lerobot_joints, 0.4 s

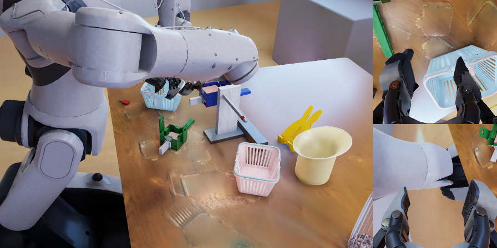R joints 33 -39 -39 -101 59 -37 71, 282 -108 344, -51 68 -53, 62 -14 -77, 75. L joints -39 -89 78 -118 28 -13 1, 241 175 120, -17 -5 -98, -83 55 11, 51. Camera 282 -989 822, 3 81 -59, 100 -3 0
{"right_j1.pos": 32.6, "right_j2.pos": -38.9, "right_j3.pos": -38.9, "right_j4.pos": -100.8, "right_j5.pos": 59.0, "right_j6.pos": -36.7, "right_j7.pos": 70.7, "right_grip.pos": 62, "left_j1.pos": -38.6, "left_j2.pos": -88.6, "left_j3.pos": 77.6, "left_j4.pos": -117.5, "left_j5.pos": 28.3, "left_j6.pos": -13.3, "left_j7.pos": 0.7, "left_grip.pos": 42}

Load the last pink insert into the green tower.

{"right_j1.pos": 32.6, "right_j2.pos": -38.9, "right_j3.pos": -38.9, "right_j4.pos": -100.8, "right_j5.pos": 59.0, "right_j6.pos": -36.7, "right_j7.pos": 70.7, "right_grip.pos": 63, "left_j1.pos": -39.4, "left_j2.pos": -91.3, "left_j3.pos": 85.3, "left_j4.pos": -117.7, "left_j5.pos": 57.8, "left_j6.pos": -8.1, "left_j7.pos": 12.2, "left_grip.pos": 43}
